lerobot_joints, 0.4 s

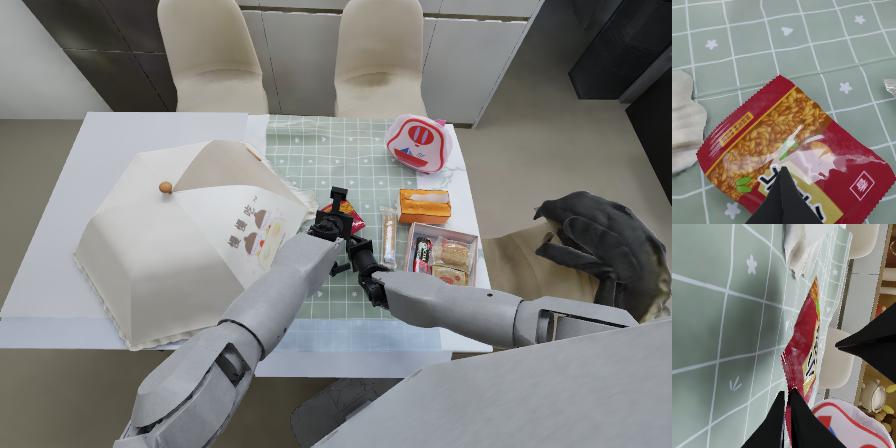R joints 4 -26 41 73 41 -34 -22, 489 -223 59, 90 -17 -39, 39 -7 92, 4. L joints 39 5 -87 -54 57 17 -12, 551 -219 87, 46 -49 -74, -72 -70 1, 0. Torso joints -42. Base. Head -32 64. Camera 181 19 965, 37 -23 -90, -53 -85 0
{"right_j1.pos": 4.0, "right_j2.pos": -25.8, "right_j3.pos": 40.6, "right_j4.pos": 72.7, "right_j5.pos": 40.8, "right_j6.pos": -33.8, "right_j7.pos": -22.0, "right_grip.pos": 4, "left_j1.pos": 38.6, "left_j2.pos": 4.9, "left_j3.pos": -87.3, "left_j4.pos": -53.6, "left_j5.pos": 56.8, "left_j6.pos": 17.2, "left_j7.pos": -12.2, "left_grip.pos": 0, "t1.pos": -42.3, "forward.pos": 0.0, "left.pos": 0.0, "turn_left.pos": 0.0, "pan.pos": -31.7, "tilt.pos": 64.2}

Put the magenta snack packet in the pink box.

{"right_j1.pos": 6.2, "right_j2.pos": -28.2, "right_j3.pos": 39.5, "right_j4.pos": 83.7, "right_j5.pos": 41.2, "right_j6.pos": -46.3, "right_j7.pos": -16.2, "right_grip.pos": 0, "left_j1.pos": 38.7, "left_j2.pos": 14.9, "left_j3.pos": -84.5, "left_j4.pos": -70.3, "left_j5.pos": 57.0, "left_j6.pos": 22.6, "left_j7.pos": -16.0, "left_grip.pos": 0, "t1.pos": -42.3, "forward.pos": 0.0, "left.pos": 0.0, "turn_left.pos": 0.0, "pan.pos": -31.7, "tilt.pos": 64.2}
